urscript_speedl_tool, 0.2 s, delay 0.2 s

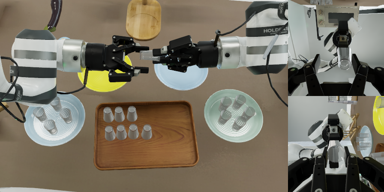R 51 656 489, -100 3 -5, 3 100 -1, 33. L 23 652 475, 100 3 -3, 3 2 100, 68. Camera 850, 2 87 49, 100 -2 0

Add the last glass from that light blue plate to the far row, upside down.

speedl(in_tool([0.003, 0.000, 0.002, -0.02, -0.01, 0.00]), a=5) # right
rq_move(255) # right
speedl(in_tool([-0.002, 0.000, 0.001, -0.01, 0.02, -0.01]), a=5) # left
rq_move(58) # left
